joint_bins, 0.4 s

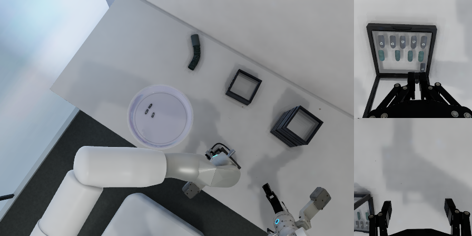R joints 52 54 -54 -105 143 27 -73, 469 -225 98, 36 12 -93, -30 -92 -24, 72. L joints -101 2 124 -68 10 -35 -51, 472 -20 50, 12 -3 -99, 23 97 0, 6. Camera 397 95 1158, 11 7 -99, 53 -85 0

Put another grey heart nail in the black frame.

128 128 128 128 128 128 128 255 140 127 117 139 145 116 127 15
